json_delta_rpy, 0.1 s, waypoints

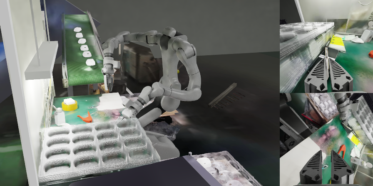R 464 -55 430, 14 45 -88, 71 58 41, 41. L 537 346 295, 80 26 -54, 31 -95 0, 13. Camera 883 1744 1064, -33 -88 -34, -94 35 0

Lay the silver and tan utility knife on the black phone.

{"right": {"position": {"x": 0.1, "y": 0.2, "z": 0.3}, "rotation": {"roll": 0.2, "pitch": -0.3, "yaw": -0.1}, "grip": 0.35}, "left": {"position": {"x": 1.6, "y": 0.9, "z": -2.2}, "rotation": {"roll": 0.3, "pitch": -0.3, "yaw": -0.4}, "grip": 0.06}}
